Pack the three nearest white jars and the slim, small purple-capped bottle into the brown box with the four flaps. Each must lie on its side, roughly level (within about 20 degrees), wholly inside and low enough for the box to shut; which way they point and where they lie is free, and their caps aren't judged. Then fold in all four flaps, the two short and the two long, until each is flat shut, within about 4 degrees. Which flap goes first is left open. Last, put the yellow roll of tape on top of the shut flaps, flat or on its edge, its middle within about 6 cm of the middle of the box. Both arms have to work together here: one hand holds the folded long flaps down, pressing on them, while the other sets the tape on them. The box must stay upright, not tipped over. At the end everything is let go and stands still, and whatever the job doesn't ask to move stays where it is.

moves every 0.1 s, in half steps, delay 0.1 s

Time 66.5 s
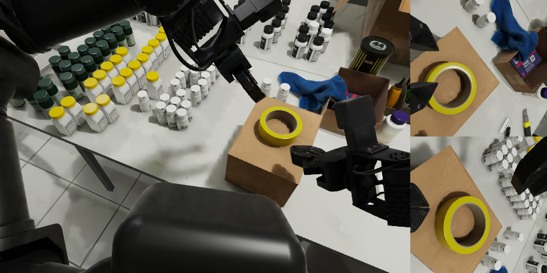C554 R550630334474570567593500535000e626590235 L531615365553583517532500405041e427561325

hold
hold
hold
hold
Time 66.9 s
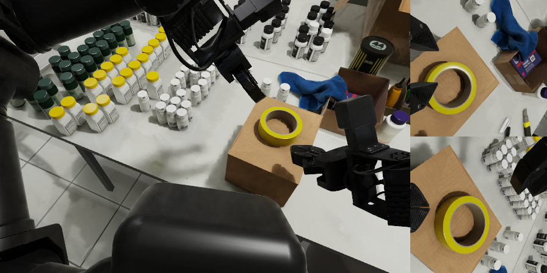C554 R551630334474570567594500535000e626590235 L531615365553583517532500405041e427561325

hold
hold
hold
hold
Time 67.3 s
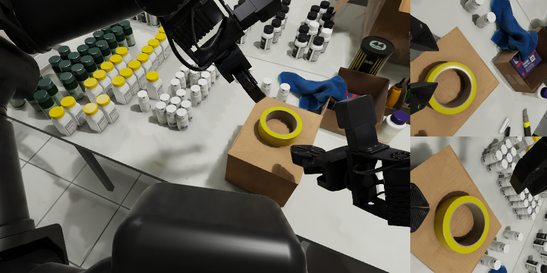C554 R551630334475570567594500535000e626590235 L531615365553583517532500405041e427561325

hold
hold
hold
hold
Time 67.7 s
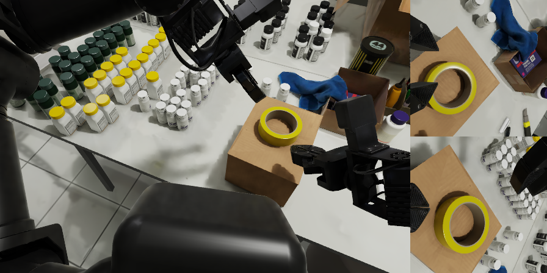C554 R551630334475570567594500535000e626590235 L531615365553583517532500405041e427561325

done
